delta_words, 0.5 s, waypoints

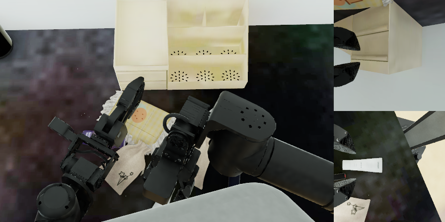R -5 801 91, -18 91 -37, -90 0 43, 51. L -64 769 349, 47 0 88, 0 -100 0, 23. Camera 883, 0 94 34, 100 0 0

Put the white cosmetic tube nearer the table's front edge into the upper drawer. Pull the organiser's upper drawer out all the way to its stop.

R left 1 down 57 near 8 tipaway 0 close 1 L right 2 up 2 away 16 tipaway 0 close 1
